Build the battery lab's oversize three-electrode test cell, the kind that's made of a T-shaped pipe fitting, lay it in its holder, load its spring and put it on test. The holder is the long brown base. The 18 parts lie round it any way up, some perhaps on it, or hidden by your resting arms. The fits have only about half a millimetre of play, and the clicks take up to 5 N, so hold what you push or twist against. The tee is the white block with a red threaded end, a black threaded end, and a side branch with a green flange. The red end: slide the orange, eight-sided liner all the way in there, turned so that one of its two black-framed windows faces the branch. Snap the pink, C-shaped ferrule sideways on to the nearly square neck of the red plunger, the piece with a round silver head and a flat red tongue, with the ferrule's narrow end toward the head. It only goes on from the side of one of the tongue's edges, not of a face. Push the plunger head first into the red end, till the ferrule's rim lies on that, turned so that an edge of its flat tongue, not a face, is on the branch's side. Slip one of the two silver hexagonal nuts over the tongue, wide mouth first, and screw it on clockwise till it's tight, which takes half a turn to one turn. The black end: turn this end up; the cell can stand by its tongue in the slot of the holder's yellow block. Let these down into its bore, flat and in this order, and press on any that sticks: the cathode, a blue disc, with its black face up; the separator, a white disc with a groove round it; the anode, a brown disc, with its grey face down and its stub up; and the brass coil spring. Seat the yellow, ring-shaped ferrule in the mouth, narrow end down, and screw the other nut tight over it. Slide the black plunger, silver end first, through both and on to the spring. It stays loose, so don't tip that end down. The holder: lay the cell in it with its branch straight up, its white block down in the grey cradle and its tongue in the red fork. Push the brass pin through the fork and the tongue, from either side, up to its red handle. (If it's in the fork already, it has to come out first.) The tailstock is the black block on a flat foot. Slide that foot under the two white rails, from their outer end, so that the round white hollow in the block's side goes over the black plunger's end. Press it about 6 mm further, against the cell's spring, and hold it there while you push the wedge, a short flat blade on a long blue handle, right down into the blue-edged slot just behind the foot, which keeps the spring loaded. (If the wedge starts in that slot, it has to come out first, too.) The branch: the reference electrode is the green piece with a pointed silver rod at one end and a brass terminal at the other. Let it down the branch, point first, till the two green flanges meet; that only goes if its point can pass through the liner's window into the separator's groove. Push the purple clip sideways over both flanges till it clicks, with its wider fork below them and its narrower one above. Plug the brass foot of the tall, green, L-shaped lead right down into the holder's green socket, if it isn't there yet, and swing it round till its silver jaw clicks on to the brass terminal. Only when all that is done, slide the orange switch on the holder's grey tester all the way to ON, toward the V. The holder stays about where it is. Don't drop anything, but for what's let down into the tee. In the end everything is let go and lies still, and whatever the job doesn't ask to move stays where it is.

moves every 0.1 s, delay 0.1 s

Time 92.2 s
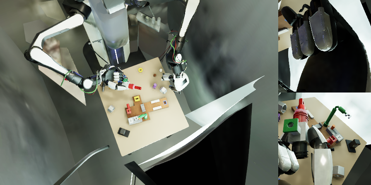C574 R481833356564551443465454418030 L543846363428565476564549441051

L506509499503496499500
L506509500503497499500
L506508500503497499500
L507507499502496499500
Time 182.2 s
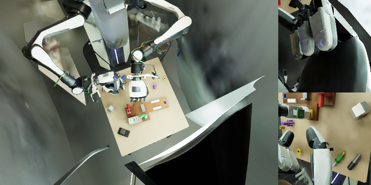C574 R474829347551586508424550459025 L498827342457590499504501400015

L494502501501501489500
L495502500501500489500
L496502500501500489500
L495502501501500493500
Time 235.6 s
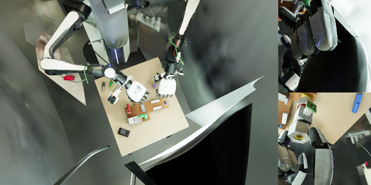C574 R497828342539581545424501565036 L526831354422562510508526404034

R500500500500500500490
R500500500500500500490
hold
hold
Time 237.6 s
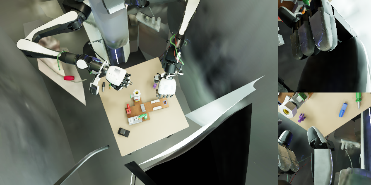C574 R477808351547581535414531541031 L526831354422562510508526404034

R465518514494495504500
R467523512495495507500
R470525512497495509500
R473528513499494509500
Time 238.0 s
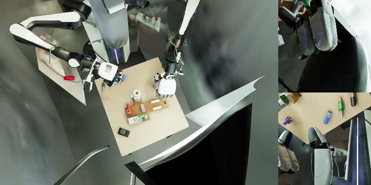C574 R466815357539586532409529531031 L526831354422562510508526404034

R475530512500493510500
R476532512501493510500
R479532510502492509500
R480534510504492509500
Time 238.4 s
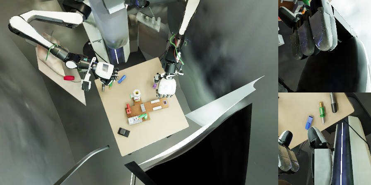C574 R457826362525591534404519521031 L526831354422562510508526404034

R481535510504492508500
R483535510505493507500
R485534510506494505500
R488531508505495504500
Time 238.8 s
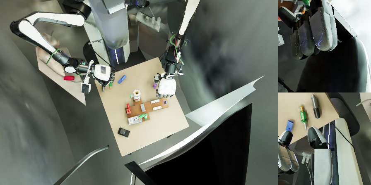C574 R450839365512591540401508512031 L526831354422562510508526404034

R491525508505496503500
R495520506504497501500
R497517503502498500500
R498515503
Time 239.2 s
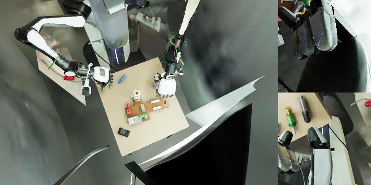C574 R446847367507589545400504508031 L526831354422562510508526404034

R499512503502499500500
R499510503
R499509501
R499508501501499500500
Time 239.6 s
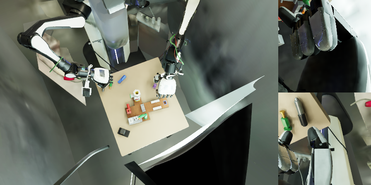C574 R445852367507588546400504507031 L526831354422562510508526404034

R499508501
R500507501
R500504501
R501502501
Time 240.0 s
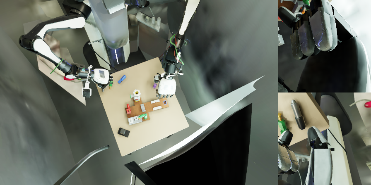C574 R445854368506588547400503506031 L526831354422562510508526404034

hold
hold
hold
hold
R500506499500496500500
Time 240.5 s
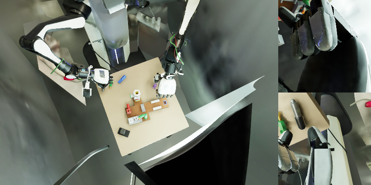C574 R445855368506588547400504506031 L526831354422562510508526404034

R501510499500492500500
R501511498500493500500
R501509498500497499500
R502508499
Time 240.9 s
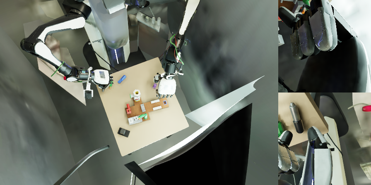C574 R445858367502588548400503499031 L526831354422562510508526404034

R501508500
R500508500500499500500
R500507500
R501506500
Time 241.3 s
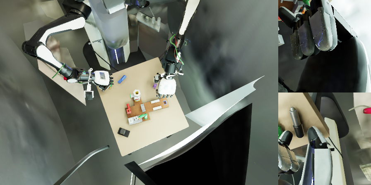C574 R445861367502588547400504498031 L526831354422562510508526404034

R501504501500500500478
R501502500500500500478
R502501501500500500487
hold
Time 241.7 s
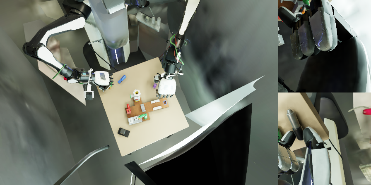C574 R445862367502588547400504498015 L526831354422562510508526404034

hold
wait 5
R501485499
R502469498501500500490
R506457494503500499490
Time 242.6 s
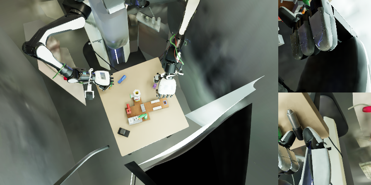C574 R445860368501587550400503498014 L526831354422562510508526404034

R508454489504502499490
R510458485503502498490
R511462485503502498490
R511467486502502498490
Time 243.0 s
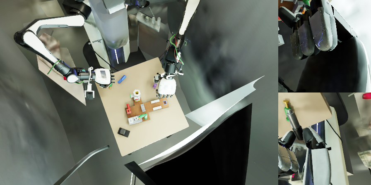C574 R448845368501580559400502499014 L526831354422562510508526404034

R512469486502502497490
R511471487503502497490
R511472488503502497490
R513471489504501496490
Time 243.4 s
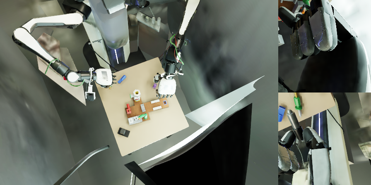C574 R452834365503575566400502502014 L526831354422562510508526404034

R514470490505501496490
R516468489507501497490
R518466489508501497490
R523460487511501496490
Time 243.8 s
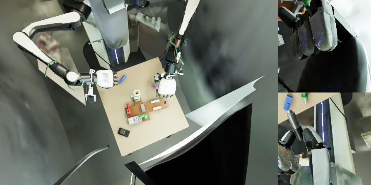C574 R455823362506567574400503506014 L526831354422562510508526404034

R526456487513501495490
R528456485514501495490
R528459485516502496490
R528466485516502497490
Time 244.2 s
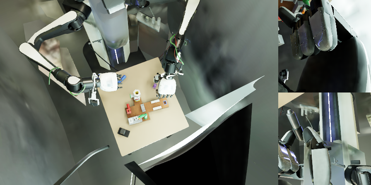C574 R463809359512551585401505511014 L526831354422562510508526404034

R528471485516501498490
R528477486517501498490
R529482486518502498490
R528490487518503499490
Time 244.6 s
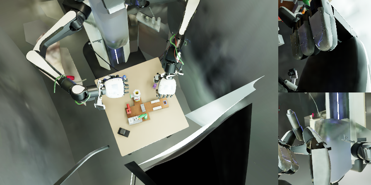C574 R474795353517526595401505516014 L526831354422562510508526404034

R527497486518503500490
R527504487518502500490
R527509487519502500490
R527515488519502500490
